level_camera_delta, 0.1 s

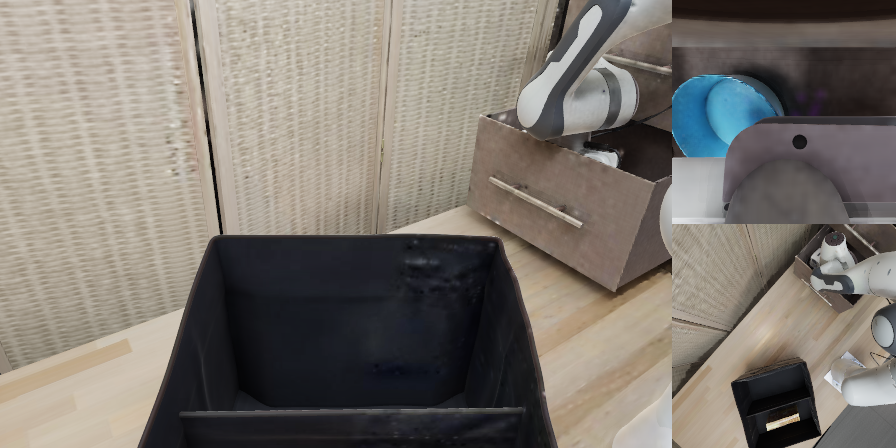R 429 491 843, 9 98 -16, -52 19 83, 2. Camera 566, 0 52 85, 100 0 0

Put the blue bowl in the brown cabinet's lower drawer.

R500500500500500500524
